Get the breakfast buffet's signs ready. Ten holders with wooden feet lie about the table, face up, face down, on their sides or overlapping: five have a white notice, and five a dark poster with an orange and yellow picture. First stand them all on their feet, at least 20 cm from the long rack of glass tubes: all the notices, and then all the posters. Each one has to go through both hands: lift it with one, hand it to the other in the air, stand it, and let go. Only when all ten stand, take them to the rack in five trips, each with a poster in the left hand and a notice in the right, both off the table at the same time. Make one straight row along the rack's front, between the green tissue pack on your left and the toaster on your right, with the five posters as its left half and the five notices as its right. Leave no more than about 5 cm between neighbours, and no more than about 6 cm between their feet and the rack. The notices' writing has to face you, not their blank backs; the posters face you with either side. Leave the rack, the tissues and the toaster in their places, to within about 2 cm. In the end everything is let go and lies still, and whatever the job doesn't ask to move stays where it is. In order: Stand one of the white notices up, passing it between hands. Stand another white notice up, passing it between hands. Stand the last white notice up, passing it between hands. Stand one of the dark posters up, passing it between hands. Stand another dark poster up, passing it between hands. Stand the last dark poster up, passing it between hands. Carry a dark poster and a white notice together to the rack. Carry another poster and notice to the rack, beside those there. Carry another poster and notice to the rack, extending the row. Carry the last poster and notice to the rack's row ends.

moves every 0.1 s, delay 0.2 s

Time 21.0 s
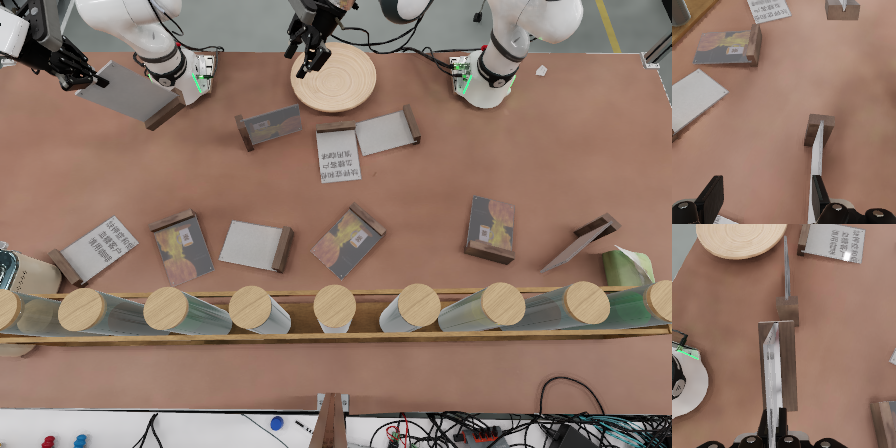C568 R368663401540590520532506406007e350597504 L473675422447581475456499590066e614590471

R444514500495504511493 L533531511504507488500
R453511501495503509493 L528526510503506490500
R452513502495503510493 L527527510503506490500
R451515502495503511493 L528529510504506489500
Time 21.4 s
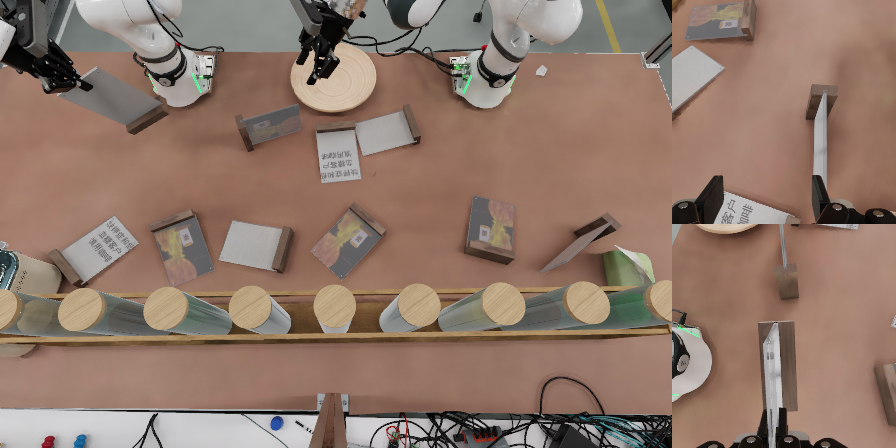C568 R357666401535592516526507404007e351597506 L479681422452585480460499592066e616590472

R446519502495503512493 L530533511504507488500
R454515502496502510493 L525527510504506490500
R455518503496502510493 L523529510504507491500
R454521502495502511493 L523532511505507490500
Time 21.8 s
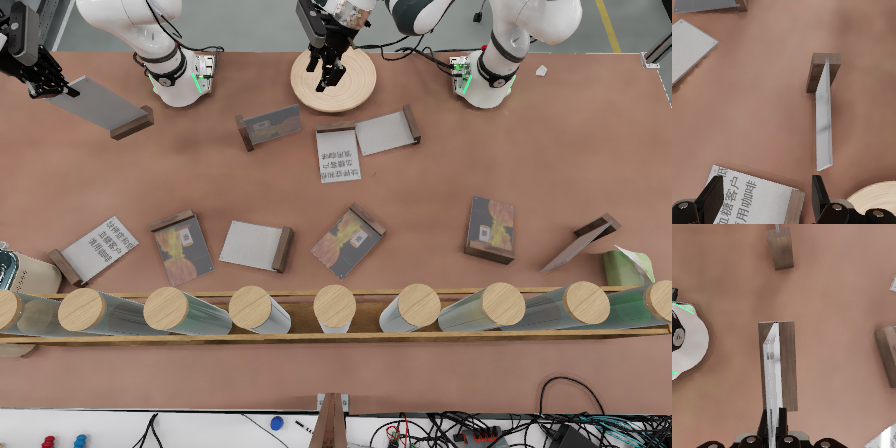C568 R346672400529595512520507402007e352598507 L485688423458589484464499593066e616590471

R449525502495502512493 L524537511505508489500
R457519503496501510493 L519532510505507490500
R459522504496501510493 L516535510505507490500
R459526503496502511493 L515538510506508490500
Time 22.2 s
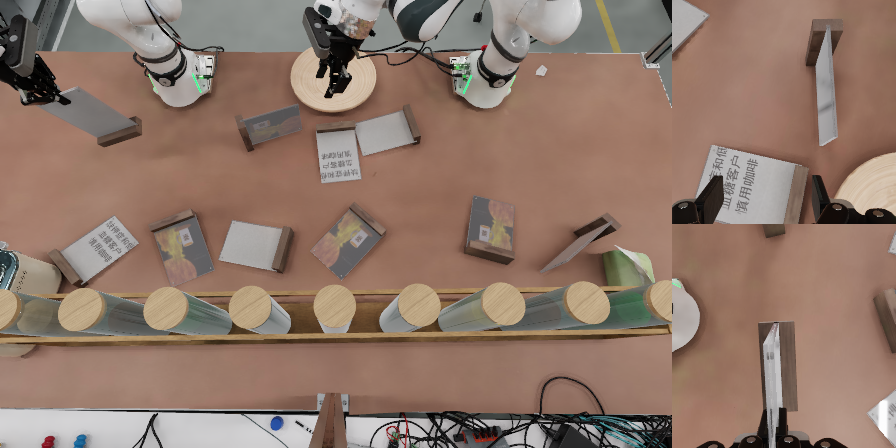C568 R336679400523597508514505401007e353598508 L491694423464592489468499595066e616590471

R456532502496503513493 L516542510506508489500
R463525503497502511493 L512535509506507490500
R467528503498502511493 L511536509506507490500
R468531502498503511493 L511536509506508489500
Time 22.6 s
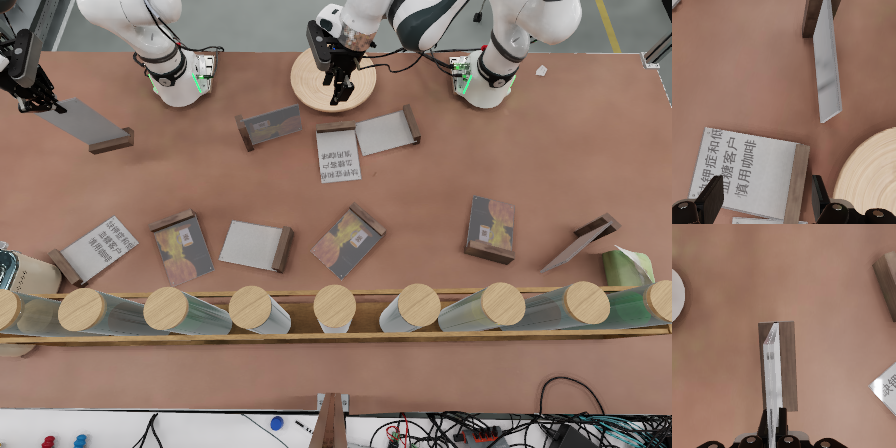C568 R329687400517598504510503401007e354598509 L495702424470595494473498596066e614590468

R465537501498504512493 L510538509507509488500
R470530502499504511493 L507531508506507490500
R472533502500503510493 L505532506506507490500
R473533501501503510493 L505531506506507490500
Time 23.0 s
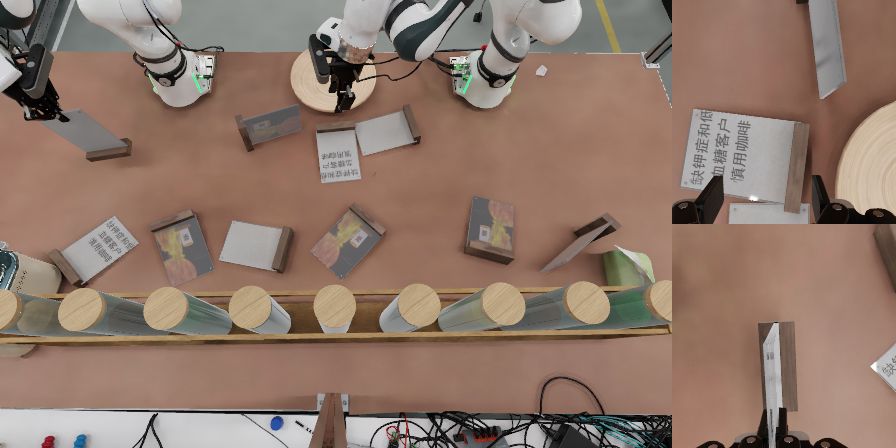C568 R324697400512599500506500400007e355598509 L498710425478597499477496597066e610591465

R473533500501502510493 L506531505506508489500
R474530500502502509493 L506529504505508490500
R476526500502501508493 L505527503505508490500
R477521500502500508493 L505525502504507491500
